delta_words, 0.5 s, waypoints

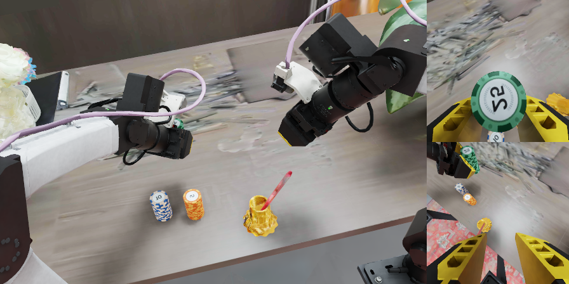R 107 462 494, -45 81 38, 65 0 76, 45. L -138 552 566, 23 76 61, 93 0 -36, 39. Camera 701, -7 70 71, 100 9 0

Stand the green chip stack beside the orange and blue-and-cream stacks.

R right 4 up 2 away 2 cw 1 tipleft 1 open 1 L left 5 down 29 near 137 tipaway 5 cw 9 tipright 2 close 39
